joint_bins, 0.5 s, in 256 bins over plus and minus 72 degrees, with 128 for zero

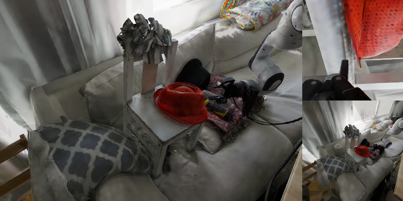R joints -35 83 -10 -84 92 73 -73, 530 -120 232, 55 82 12, -1 -14 99, 66. Camera 250 559 828, 53 -51 -67, -73 -68 -6

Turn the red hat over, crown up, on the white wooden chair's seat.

132 109 121 110 124 134 128 191
